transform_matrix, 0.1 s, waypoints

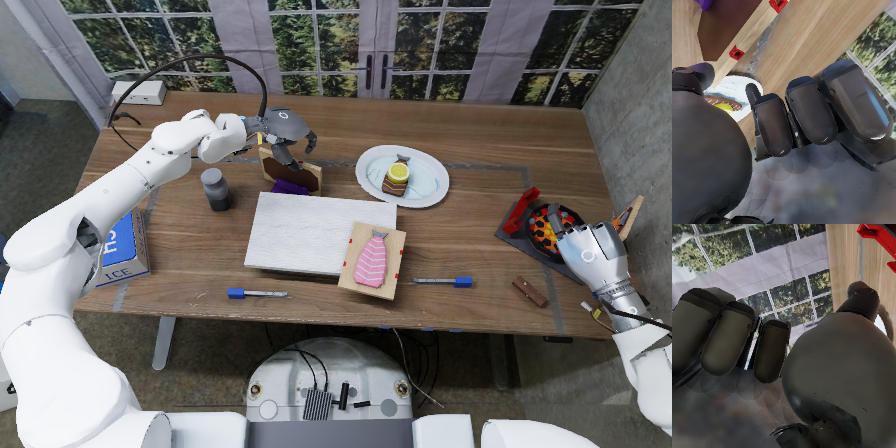R 410 -467 263, 81 -35 -47, -58 -35 -73, 74, tips -67 -117 237, -67 -206 237, -25 -143 134, -4 -144 128, 9 -151 122. L 662 61 162, 10 -6 -99, 91 -39 12, 34, tips -84 137 223, -81 178 223, -40 140 131, -21 144 128, -4 149 121. Camera -2 -2 986, 50 -2 -86, -1 -100 1
right matrix: -0.091 -0.582 0.808 0.410 -0.867 -0.354 -0.352 -0.467 0.491 -0.732 -0.472 0.263; gripper: 0.074; thumb: -0.067 -0.117 0.237; index: -0.067 -0.206 0.237; middle: -0.025 -0.143 0.134; ring: -0.004 -0.144 0.128; little: 0.009 -0.151 0.122
left matrix: 0.396 0.912 0.105 0.662 0.918 -0.392 -0.056 0.061 -0.010 0.118 -0.993 0.162; gripper: 0.034; thumb: -0.084 0.137 0.223; index: -0.081 0.178 0.223; middle: -0.040 0.140 0.131; ring: -0.021 0.144 0.128; little: -0.004 0.149 0.121

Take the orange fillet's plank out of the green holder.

right matrix: -0.027 -0.582 0.813 0.401 -0.737 -0.538 -0.410 -0.499 0.676 -0.610 -0.415 0.258; gripper: 0.076
left matrix: 0.386 0.916 0.108 0.661 0.922 -0.383 -0.048 0.061 -0.002 0.118 -0.993 0.162; gripper: 0.036; thumb: -0.083 0.138 0.223; index: -0.081 0.177 0.223
